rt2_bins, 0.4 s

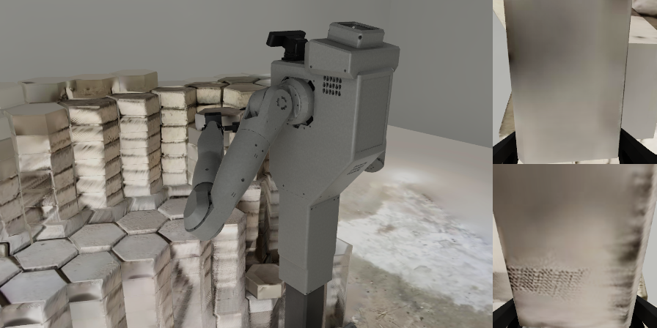R 451 -28 1364, 79 60 -11, 10 5 99, 75. L 422 147 1364, 80 -59 -13, -13 4 -99, 74. Camera -1037 1148 1836, 73 -59 -34, -63 -78 0

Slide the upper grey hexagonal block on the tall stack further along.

0 126 129 130 128 128 128 164 129 128 137 127 128 128 160
